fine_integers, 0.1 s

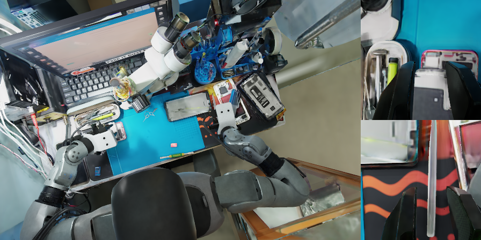R 154 -205 36, 49 -2 -87, -8 -100 -2, 22. L 215 149 66, 24 -56 -79, -96 -5 -26, 23. Camera 161 -55 851, 3 -3 -100, -28 -96 2
15448,-20527,3616,30339,-1343,7956,2236,21522,14891,6575,19287,-20005,8874,2347

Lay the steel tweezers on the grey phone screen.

15216,-20716,1728,30223,-1418,7992,2166,21576,9361,5940,19531,-16167,11164,2778
